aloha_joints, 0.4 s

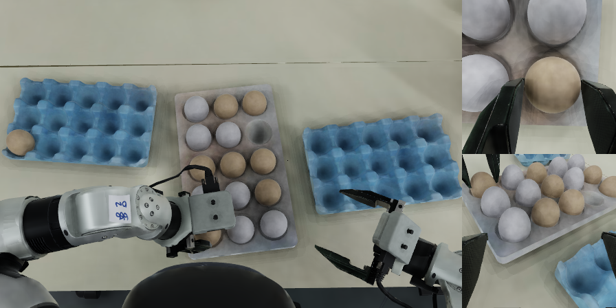R joints 14 -42 -18 -21 32 2 65, 199 -149 96, 45 85 -28, 89 -45 9, 82. L joints -72 59 -55 -39 -74 73 -9, 193 38 48, 5 -46 -89, -99 -13 1, 38. Camera 65 -3 725, 35 0 -94, 1 -100 0
[-1.260, 1.036, -0.955, -0.673, -1.283, 1.279, -0.159, 0.46, 0.250, -0.731, -0.312, -0.371, 0.552, 0.028, 1.139, 1.00]

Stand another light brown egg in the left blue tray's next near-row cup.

[-1.475, 1.143, -0.897, -0.646, -1.480, 1.305, -0.235, 0.31, 0.250, -0.731, -0.312, -0.371, 0.552, 0.028, 1.139, 1.00]
